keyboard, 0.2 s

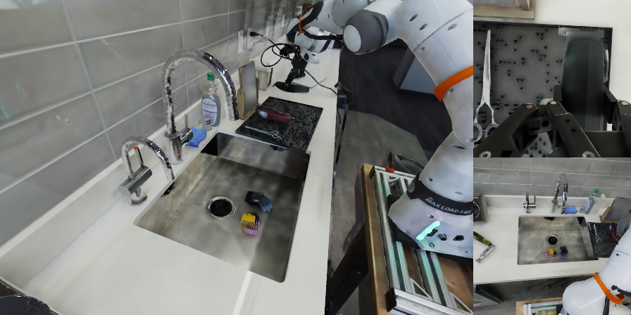R 280 409 1175, -28 95 14, 40 -2 92, 43. Camera 688, 3 60 80, 100 -5 0

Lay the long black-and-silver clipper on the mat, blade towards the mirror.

> f22 w8 e1 x41
